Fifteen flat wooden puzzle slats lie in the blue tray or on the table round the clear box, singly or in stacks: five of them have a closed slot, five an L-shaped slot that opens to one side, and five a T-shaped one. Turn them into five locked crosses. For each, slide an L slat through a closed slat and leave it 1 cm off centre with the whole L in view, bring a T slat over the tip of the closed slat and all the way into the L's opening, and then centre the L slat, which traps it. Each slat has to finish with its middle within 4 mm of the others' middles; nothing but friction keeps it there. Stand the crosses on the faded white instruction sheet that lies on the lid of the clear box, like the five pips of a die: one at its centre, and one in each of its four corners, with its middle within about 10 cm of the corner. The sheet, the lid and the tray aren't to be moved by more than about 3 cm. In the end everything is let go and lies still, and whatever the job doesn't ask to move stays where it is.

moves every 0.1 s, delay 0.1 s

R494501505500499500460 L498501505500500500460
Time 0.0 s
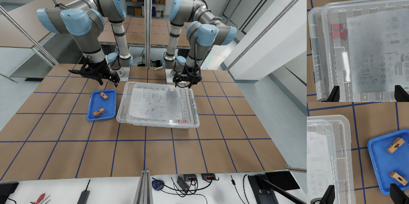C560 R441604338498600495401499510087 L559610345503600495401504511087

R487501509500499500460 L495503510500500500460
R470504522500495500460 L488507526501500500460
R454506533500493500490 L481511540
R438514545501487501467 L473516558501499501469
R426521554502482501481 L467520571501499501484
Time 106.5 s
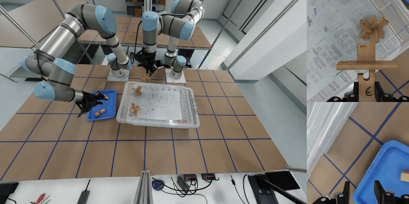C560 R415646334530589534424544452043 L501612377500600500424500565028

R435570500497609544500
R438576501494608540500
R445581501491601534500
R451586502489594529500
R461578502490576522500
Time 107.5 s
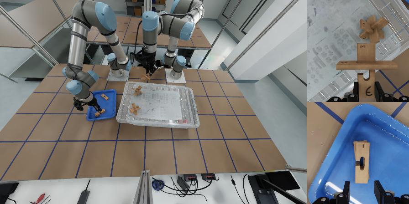C560 R392680333501600501436500577043 L501612377500600500424500565028

R498505501
R498503501
R499502501
R499502501
R499502501
R499502501
R499502501
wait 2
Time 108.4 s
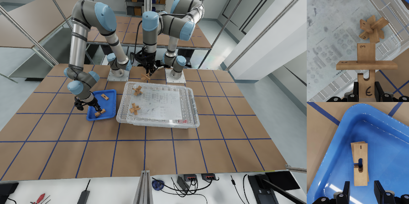C560 R392681333500600500439500579043 L501612377500600500424500565028

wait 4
R500503499
R500507499
R500517499
R501526499
R501528500
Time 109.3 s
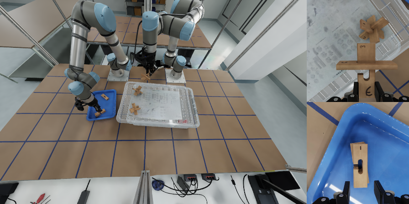C560 R391683333500600500439500579043 L501612377500600500424500565028

R501528500
R501523500
R501519500
R501513500
R501509500
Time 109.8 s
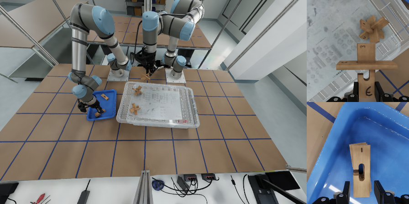C560 R391691333500600500439500579043 L501612377500600500424500565028

R501506500500500500492
R501504500500500500492
R501502500500500500460
R501501500500500500460
R501501500500500500463
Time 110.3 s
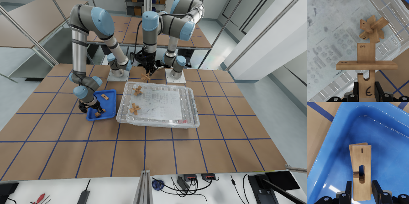C560 R391693333500600500439500579036 L501612377500600500424500565028

R501501500500500500465
R501500500500500500471
R501500500500500500471
R501500500500500500471
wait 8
R500496500 L501500500500503500490
R500492500 L501500499500505500490
R501477500501501500490 L502500498500512500490
R502462500501502499490 L503500496500518500490
